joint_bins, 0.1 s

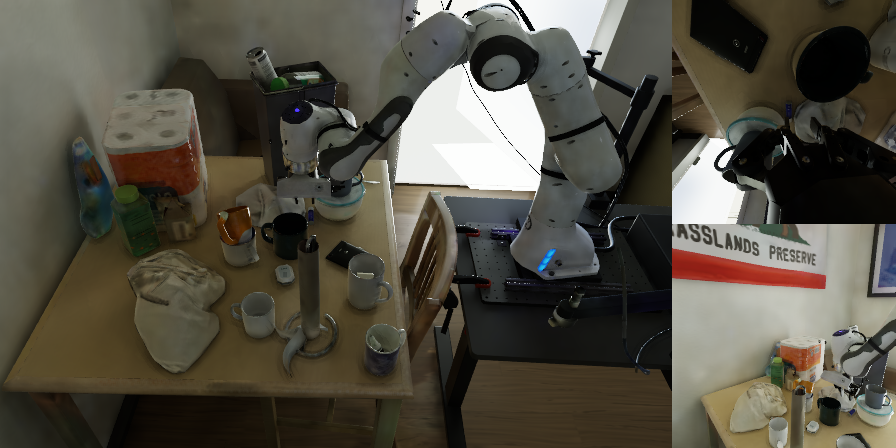R joints 2 32 -9 -107 -19 139 96, 632 -120 115, -1 -29 -96, 100 3 -2, 42. Camera 529 982 1000, 1 -75 -66, -100 -3 2

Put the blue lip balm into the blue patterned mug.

128 129 127 127 128 130 131 121
